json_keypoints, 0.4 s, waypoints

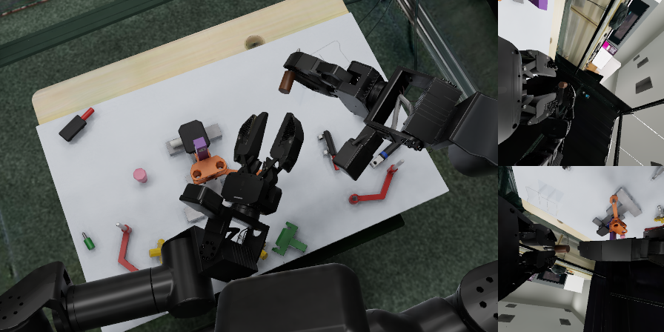R 458 -192 293, 76 43 -50, 32 42 85, 10. L 392 -127 282, 76 -65 4, -53 -58 62, 44. Camera 131 40 1046, 25 -12 -96, -39 -92 1
{"right": {"points": [367.1, -243.4, 352.7, 453.1, -198.7, 280.4, 462.7, -185.8, 306.0]}, "left": {"points": [301.7, -48.6, 276.6, 375.3, -145.5, 301.4, 409.6, -108.3, 261.9]}}

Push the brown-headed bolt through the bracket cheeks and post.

{"right": {"points": [367.0, -243.3, 352.7, 454.7, -196.5, 284.7, 461.1, -188.0, 301.7]}, "left": {"points": [337.6, -78.6, 284.0, 414.5, -172.3, 304.8, 442.6, -141.3, 271.3]}}
